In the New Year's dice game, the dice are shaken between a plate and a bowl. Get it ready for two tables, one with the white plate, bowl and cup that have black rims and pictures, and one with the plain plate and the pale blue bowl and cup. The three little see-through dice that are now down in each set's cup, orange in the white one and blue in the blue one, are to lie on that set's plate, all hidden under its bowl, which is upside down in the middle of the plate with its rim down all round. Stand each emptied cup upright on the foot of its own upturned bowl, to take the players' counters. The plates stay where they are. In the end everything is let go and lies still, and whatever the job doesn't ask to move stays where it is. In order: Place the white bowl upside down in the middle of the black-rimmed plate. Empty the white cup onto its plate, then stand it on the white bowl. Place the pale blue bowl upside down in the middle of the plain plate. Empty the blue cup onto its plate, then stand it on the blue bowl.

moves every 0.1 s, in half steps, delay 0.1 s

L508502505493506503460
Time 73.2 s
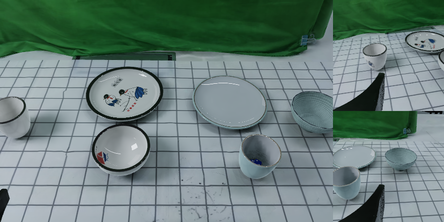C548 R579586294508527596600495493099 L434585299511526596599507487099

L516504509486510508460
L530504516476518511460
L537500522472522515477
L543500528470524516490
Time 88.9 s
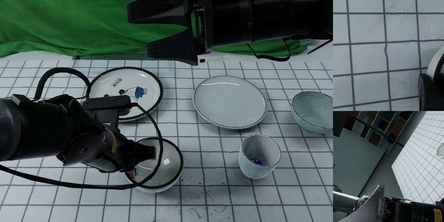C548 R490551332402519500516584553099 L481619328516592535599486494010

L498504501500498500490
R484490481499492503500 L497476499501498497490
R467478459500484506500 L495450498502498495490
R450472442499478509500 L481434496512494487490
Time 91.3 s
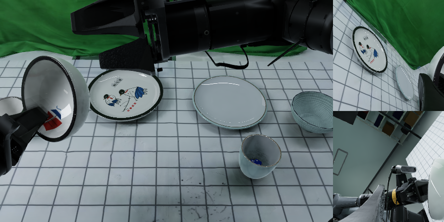C548 R476549323402513487504584554099 L453575323538522590557418496010

L510438509520502486490
L513444510518502486490
L515448511517504489490
L515448511517504489490
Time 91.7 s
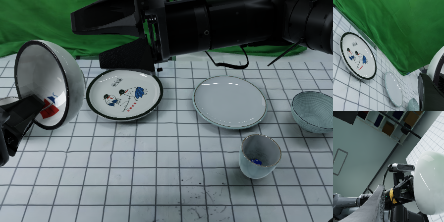C548 R476549323402513487504584554099 L453570324538514591552415491010

L515450511515504490490
L515450511515504490490
L514454509513504490490
L511458506512504491490
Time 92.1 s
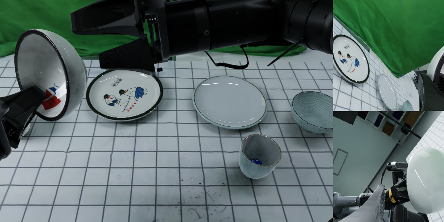C548 R476549323402513487504584554099 L454567326539510591550414488010

L508462505510504492490
L508466503510502494490
L510466503511502496490
L508466503511502496490
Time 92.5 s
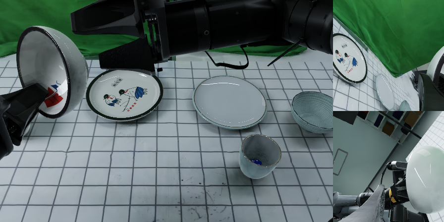C548 R476549323402513487504584554099 L454567326540509591548413488010

L508468503509502496490
L505472502509502496490
L504482500506502498490
L502490499
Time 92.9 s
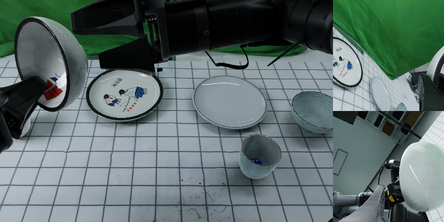C548 R476549323402513487504584554099 L455564327540506591547413485010

L502496499
hold
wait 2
R483502505497504499500
R465502509496506500500
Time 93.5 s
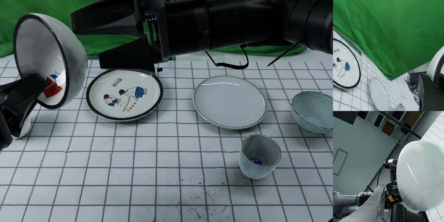C548 R476549323402513487504584554099 L455563327541505591547413484010

R467504509496506500500
R469508508
R472512506
R476510505
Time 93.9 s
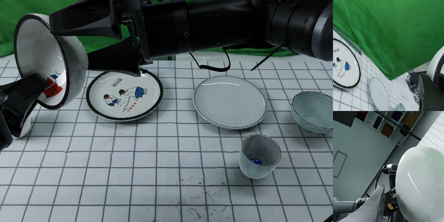C548 R470550323401513489505585553099 L455563327541505591547413484010

R478510504
R482508503
R482508503
R484508504
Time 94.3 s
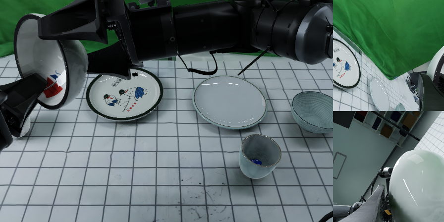C548 R467551324401513489506585552099 L455563327541505591547413484010

R486506503
R492500501494496507500
R497494499489492515500
R500492496486488518500
